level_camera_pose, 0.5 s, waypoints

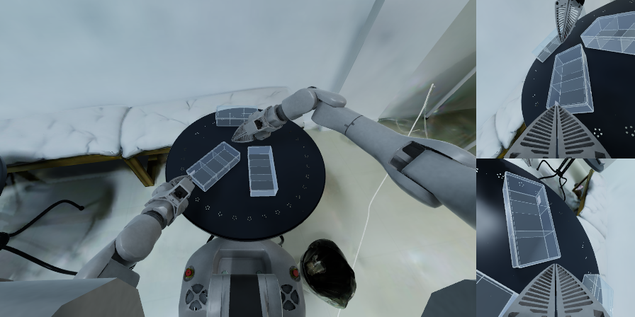R -9 597 544, -64 74 21, -44 -58 69, 0. L -176 601 352, 11 57 81, 69 54 -47, 0. Base. Head 0 54. Camera 685, 1 80 59, 100 -1 0
R498649386436574521456442569000 L456650338511557581569554453000 B500500500 E500500

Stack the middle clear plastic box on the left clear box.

R498649388436574520453442567000 L456651336508558581571554455001
